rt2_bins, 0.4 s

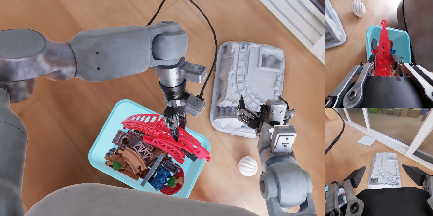R 429 -208 245, 81 11 -57, 14 -99 0, 101. L 305 -12 168, -56 -22 -80, -81 34 48, 36. Camera 107 4 1203, 25 4 -97, 17 -99 0

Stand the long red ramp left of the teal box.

0 128 128 128 128 128 128 0 127 119 157 128 128 128 255
